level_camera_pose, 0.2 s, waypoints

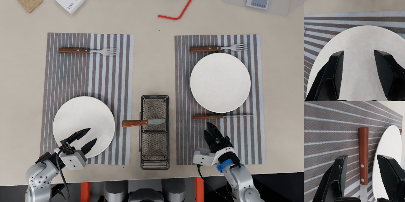R 184 676 -44, -31 62 72, 1 -75 66, 38. L -184 651 -63, 65 50 57, 35 46 -81, 38. Camera 713, 1 100 7, 100 -1 0
R546669239469562572501425566038 L454663234565550557535546419038

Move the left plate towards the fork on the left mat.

R546660238468554578501418557056 L450661229558551564526562426024
